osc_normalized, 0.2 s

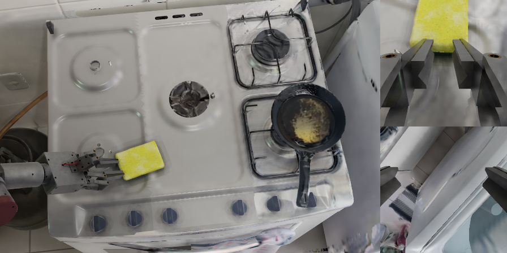R 317 -471 130, 29 0 -96, 62 -76 19, 82. L 344 199 45, 20 -62 -76, -94 -33 2, 21. Camera 7 53 1147, 36 -4 -93, -11 -99 0

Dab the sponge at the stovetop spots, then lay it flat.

[0.000, 0.000, 0.000, 0.000, 0.000, 0.000, -0.99, 0.000, 0.000, 0.000, 0.000, 0.000, 0.000, 0.65]
